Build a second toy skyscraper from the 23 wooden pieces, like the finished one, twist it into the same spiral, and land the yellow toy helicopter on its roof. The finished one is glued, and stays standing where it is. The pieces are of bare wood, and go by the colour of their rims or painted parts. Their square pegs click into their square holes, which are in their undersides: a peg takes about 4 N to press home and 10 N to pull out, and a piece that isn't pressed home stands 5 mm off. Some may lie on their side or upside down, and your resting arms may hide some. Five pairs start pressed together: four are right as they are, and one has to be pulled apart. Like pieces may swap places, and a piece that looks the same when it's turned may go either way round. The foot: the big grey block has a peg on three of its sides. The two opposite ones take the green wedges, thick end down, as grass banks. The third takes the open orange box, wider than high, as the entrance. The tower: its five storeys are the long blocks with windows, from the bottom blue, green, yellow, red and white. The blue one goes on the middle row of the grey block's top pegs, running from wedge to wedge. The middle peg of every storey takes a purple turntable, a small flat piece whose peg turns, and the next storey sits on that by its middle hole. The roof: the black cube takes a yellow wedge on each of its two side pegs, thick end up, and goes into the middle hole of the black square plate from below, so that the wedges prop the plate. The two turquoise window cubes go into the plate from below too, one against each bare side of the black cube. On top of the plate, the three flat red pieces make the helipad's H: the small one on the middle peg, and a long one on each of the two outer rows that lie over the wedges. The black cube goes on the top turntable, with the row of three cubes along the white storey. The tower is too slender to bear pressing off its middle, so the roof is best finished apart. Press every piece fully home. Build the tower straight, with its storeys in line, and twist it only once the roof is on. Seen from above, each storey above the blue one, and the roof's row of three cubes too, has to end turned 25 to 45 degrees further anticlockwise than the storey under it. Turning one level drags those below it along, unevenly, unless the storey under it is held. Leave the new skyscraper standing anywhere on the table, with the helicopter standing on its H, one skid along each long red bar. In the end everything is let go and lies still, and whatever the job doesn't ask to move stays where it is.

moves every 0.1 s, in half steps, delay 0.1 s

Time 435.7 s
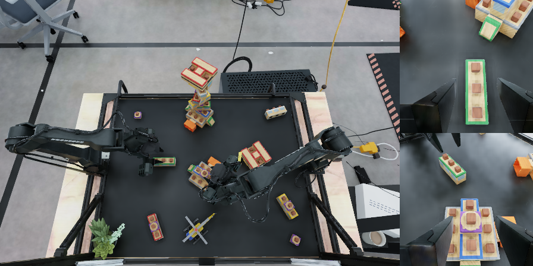C566 R506724308436562545557500582045 L460734328564577500502498400045

L486514584498446508500
R501502498 L472518619495422509500
R499502497 L453518641496404507500
L430518649497394505500
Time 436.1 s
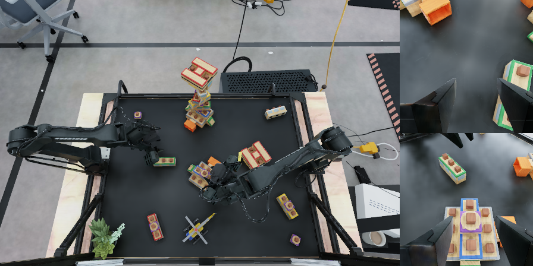C566 R506725308436562545557500582045 L454737349552581528549498413045

L411514647501388503500
L395512634502390501500
L393506613505400498500
L395504588507414499500
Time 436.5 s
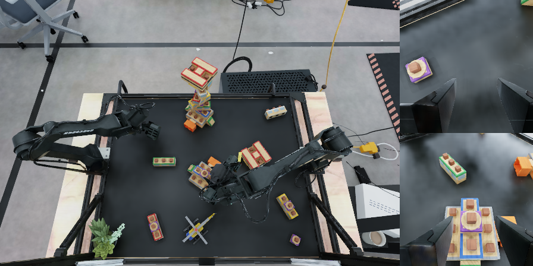C566 R506725308436562545557500582045 L435740376517580557596500471045

L415502560509434500500
L448500533505460498500
L481498515503486499500
L496500503
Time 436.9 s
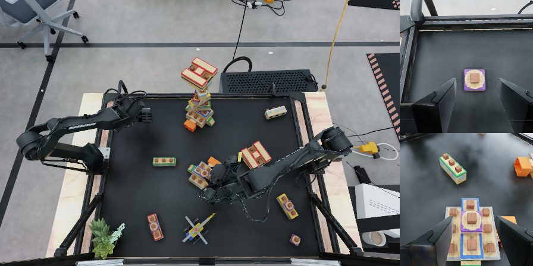C566 R506724308436562545557500582045 L423740384498577563600500502045

L502498501
hold
hold
hold
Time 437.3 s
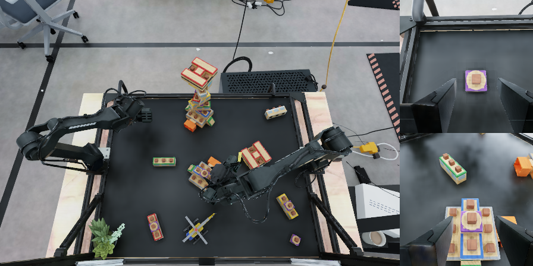C566 R506725308436562545557500582045 L423740384498577563600501502045

hold
L503512504
L501524507
L499528511
L500528509
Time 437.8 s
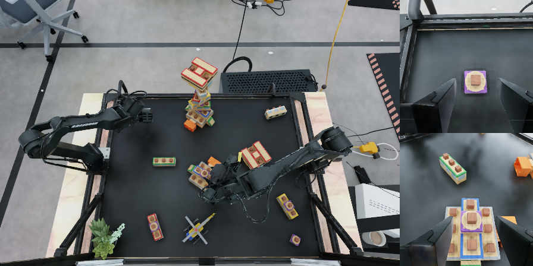C566 R506725308436562545557500582045 L423743385499577563600501501045

L498530508
L496528507
L496524507
L499520506
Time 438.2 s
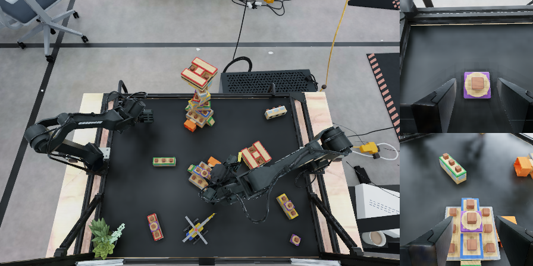C566 R506725308436562545557500582045 L423748387499577563600501501045

L502514505
L500514504
L500514504
L498510504
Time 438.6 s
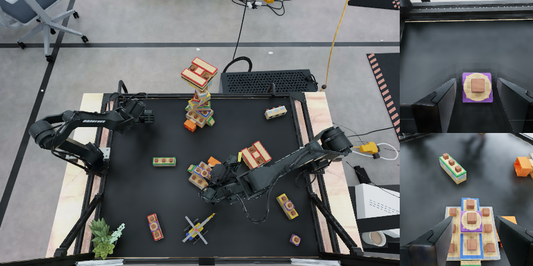C566 R506725308436562545557500582045 L423751388499577563600500501045

L499506502
L499506502
L499504502500500500460
L498504499500500500460
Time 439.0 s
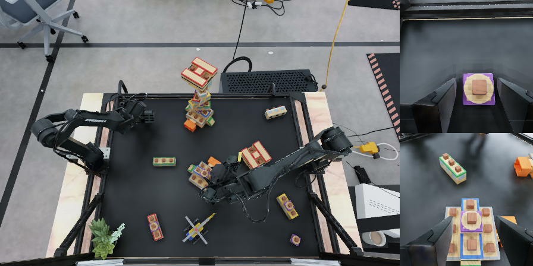C566 R506725308436562545557500582045 L423752388499577563600500501033

L496504498500498500468
L498502499500498500470
L499502497499500502470
L498500499500500500470
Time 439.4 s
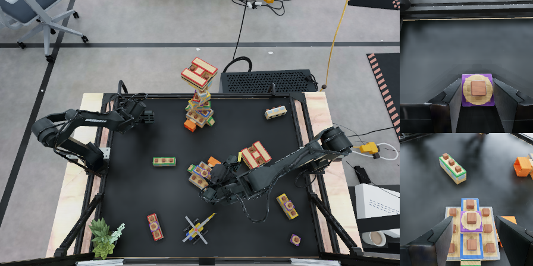C566 R506725308436562545557500582045 L423752388499577564600501502031

L500494500
L498488499
L500478500
L500472500
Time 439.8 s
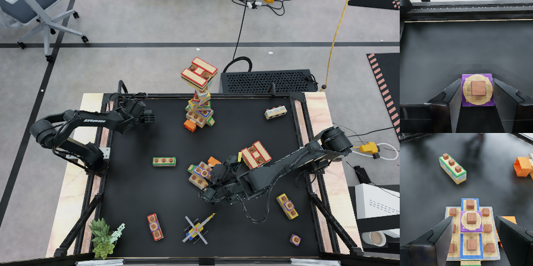C566 R506725308436562545557500582045 L423750388499577563600500502031

L502470501
L500482500
L502494501
hold
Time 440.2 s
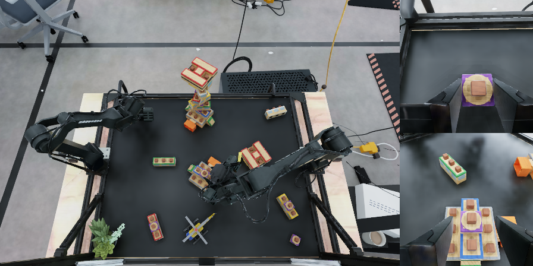C566 R506725308436562545557500582045 L423746388499577563600500502031

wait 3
L508500493497506501490
L538496475496526503490
L575494450495552502490
L601492419492576502490
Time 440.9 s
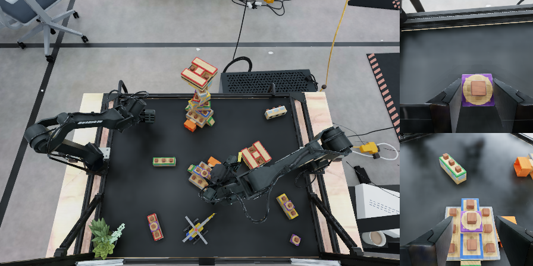C566 R506725308436562545557500582045 L430745384509579561599501485031

L614486391492594502490
L615482364495606502490
L602476346498610499490
L580476336501610498490
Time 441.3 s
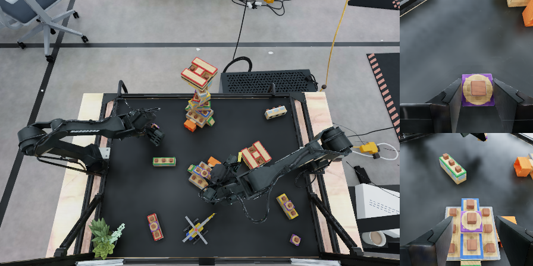C566 R506725308436562545557500582045 L453742359545581537565499424031

L556476339502602496490
L533478356503588495490
L515480390504568493490
L505488432503542495490
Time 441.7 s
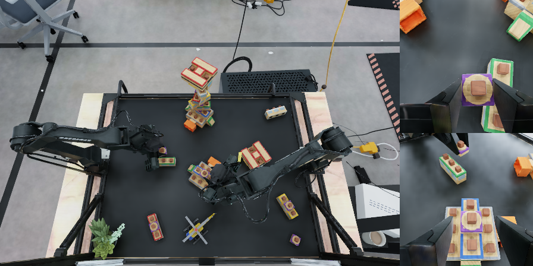C566 R506725308436562545557500582045 L461737331561579504508499400031

L499498472501516498490
L500500496
hold
hold
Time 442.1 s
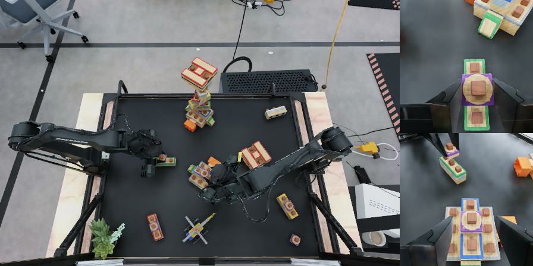C566 R506725308436562545557500582045 L461737327562578500501500400031

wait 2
L500508500
L501516498
L504512497499500502490
L501510498
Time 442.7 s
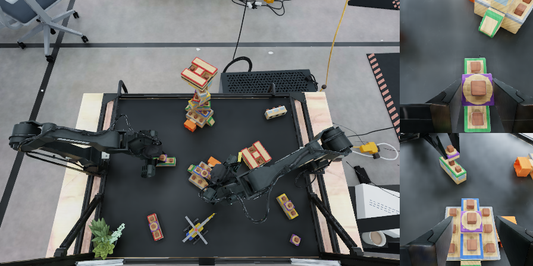C566 R506725308436562545557500582045 L462739327562579500501499400031

L500510500
L500510500
L500506500
L498508499
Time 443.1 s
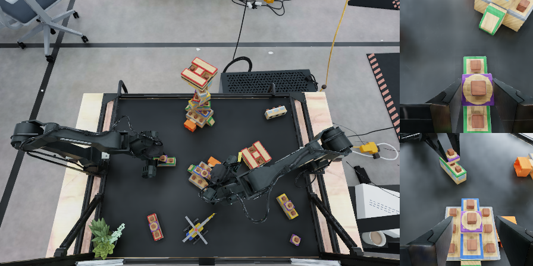C566 R506724308436562545557500582045 L461741327561579500501499400031

L500508500
L500510500
L498512499
L498506499
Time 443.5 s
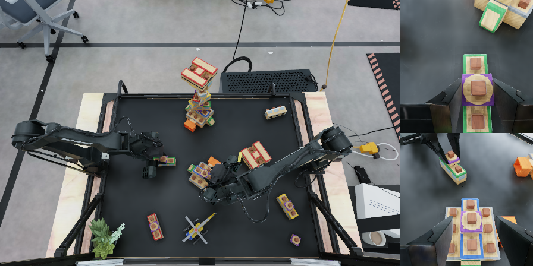C566 R506724308436562545557500582045 L461742327561579500501499400031

L500506500
L500508500
L498508499
L497510501
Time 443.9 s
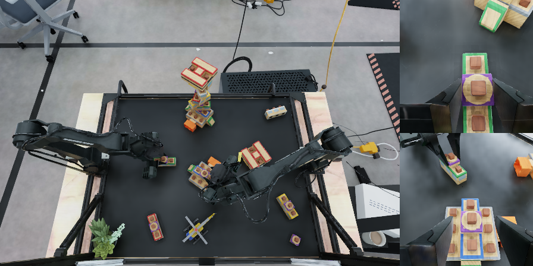C566 R506724308436562545557500582045 L462743327562578500501499400031

L498510499
L496510498
L496510500
L497508501
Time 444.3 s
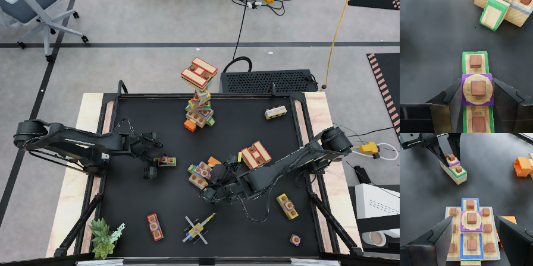C566 R506725308436562545557500582045 L462744327563578500501499400031

L496506498
L496506500
L496508500
L497504501
L496500500
L496498500
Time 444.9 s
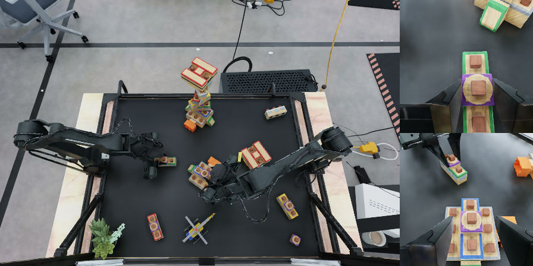C566 R506725308436562545557500582045 L462744327562578500501499400031

L497496496
hold
hold
hold
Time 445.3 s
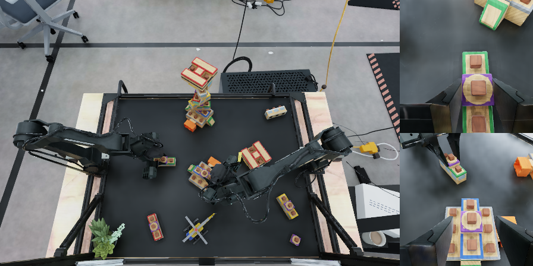C566 R506725308436562545557500582045 L462744327562579500501499400031

hold
R503494499497496501500
R512484502497488496500
R528474499496474491500
R542466498496460486500
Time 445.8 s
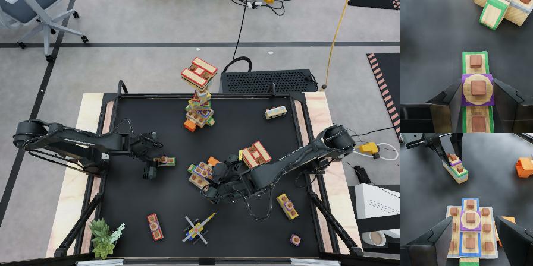C566 R509721308434564538551501586045 L461744327562579500501499400031

R557462492496450486500
R568456487496442491500
R575456484497438496500
R579460481500438500500
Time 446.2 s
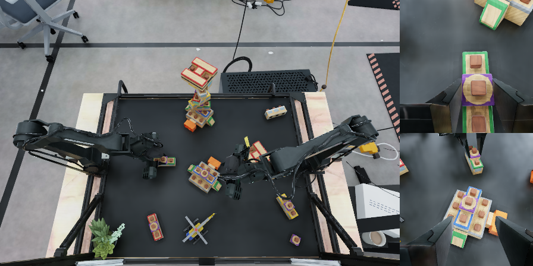C566 R521712305428569509514502599045 L461744327561579500501499400031

R575466479502442505500
R568474480504448509500
R554482484504460509500
R534490491502476505500
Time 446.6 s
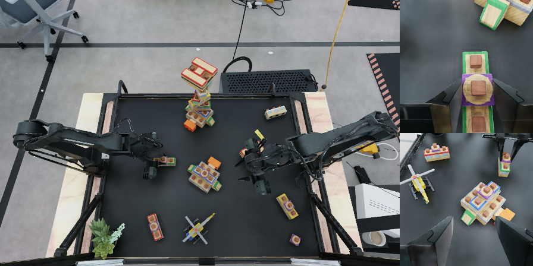C566 R534706302426565484479500598045 L461744327561579500501499400031

R515500494499490502500
hold
hold
hold
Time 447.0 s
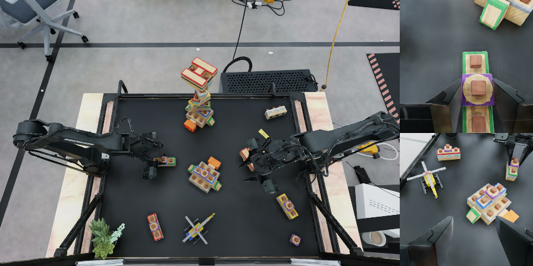C566 R536705301426564480474500597045 L461744327561579500501499400031

R503504499
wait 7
L501488503
L499478502
L500480500
L500480500
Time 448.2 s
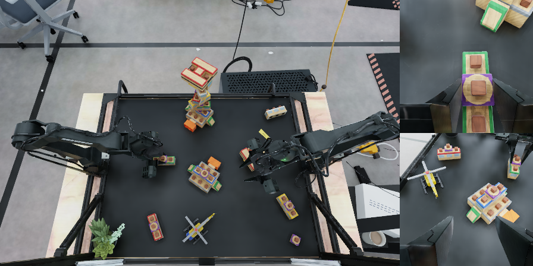C566 R536705301426564480474500597045 L461741327561579500501499400031

L502472501
L503468499
L503468499
L500468500
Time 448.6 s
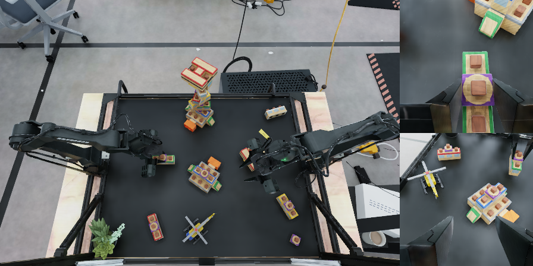C566 R536705301426564480474500597045 L462736327561579500501499400031

L500482500
L500494500
hold
hold
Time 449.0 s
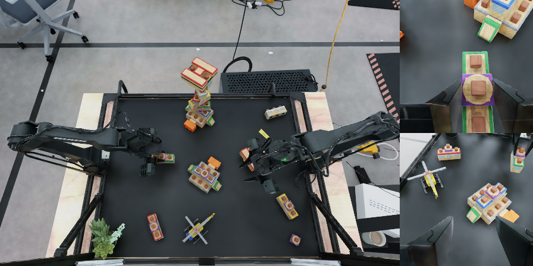C566 R536705301426564480474500597045 L461733327561579500501499400031

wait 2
L506496497500504500490
L522484485502512501490
L544468469502522501490
L562458454500532500490
L576454441500538500490
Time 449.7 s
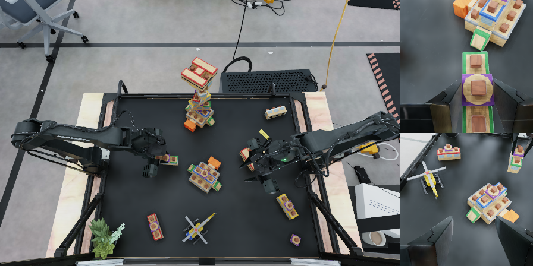C566 R536705301426564480474500597045 L469728322560579493488500401031

L582452429500542500490
L584456421500544500490
L582460421501544498490
L573470421501542498490
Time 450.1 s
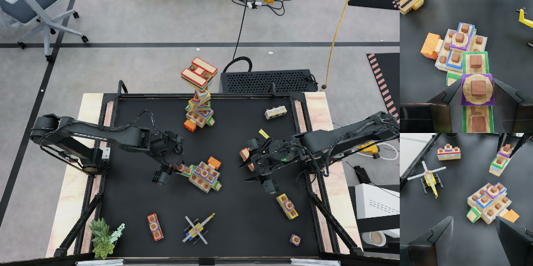C566 R536705301426564480474500597045 L486720308555579475459500409031

L562476429499536497490
L544486444498526499490
L528492465498516499490
L510498485500508500490
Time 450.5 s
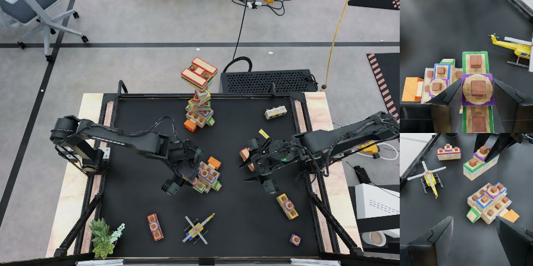C566 R536705301426564480474500597045 L496717296550579464442499418031

L502498496
hold
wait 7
L507502508
L516504520
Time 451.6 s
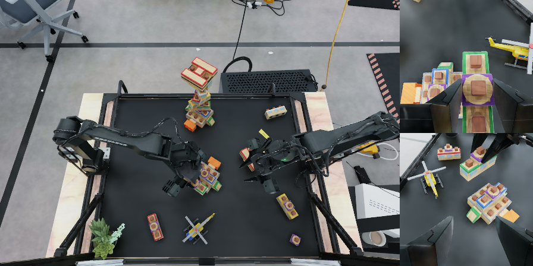C566 R536705301426564480474500597045 L496717296550579463441499419031

L518504526
L519502524
L516504525
L515502519
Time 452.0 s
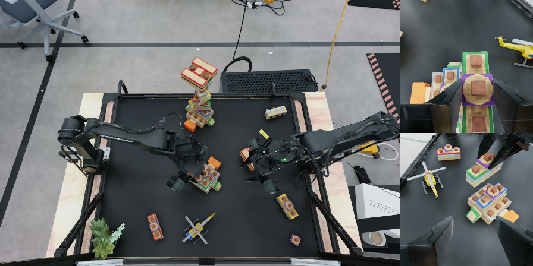C566 R536705301426564480474500597045 L500718302550579464442499419031

L513504518
L516504520
L517504523
L515504522
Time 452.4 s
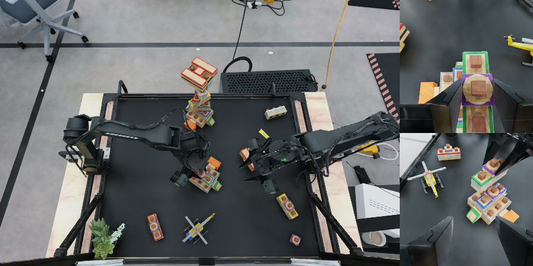C566 R536705301426564480474500597045 L503719306550579463442499419031

L515502522499498497490
L515502519
L509504512
L504504505
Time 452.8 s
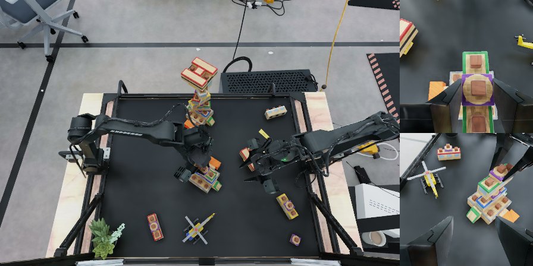C566 R536705301426564480474500597045 L505719309551578464443499418031

L502508501
L500510500
L500510500
L501508498
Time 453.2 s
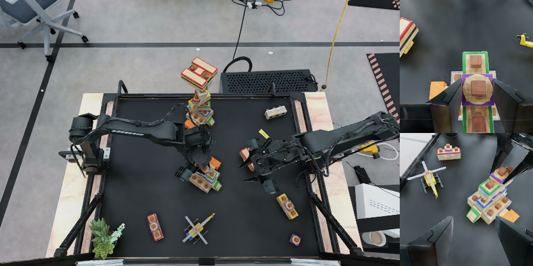C566 R536705301426564480474500597045 L505721309551578464442499418031

L500508500
L502508501
L500510500
L499514502
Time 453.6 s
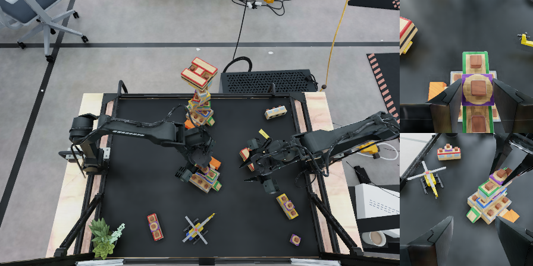C566 R536705301426564480474500597045 L505721309551578463442499418031

L497516501
L497514501
L498516499
L500522500
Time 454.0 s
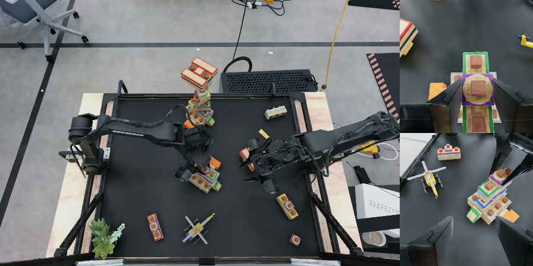C566 R536705301426564480474500597045 L505721309552577463442500418031

L498522499
L497522501
L495528502
L495526502
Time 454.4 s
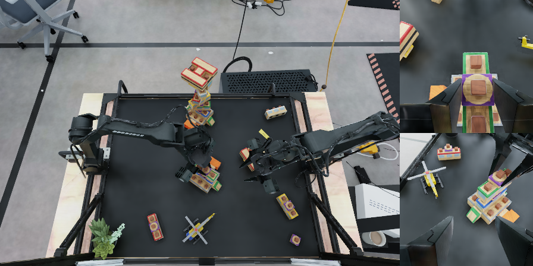C566 R536705301426564480474500597045 L506721309554575462442500419031

L495522502502500505490
L495522502501500507490
L493522501501500507490
L493522501502500505490
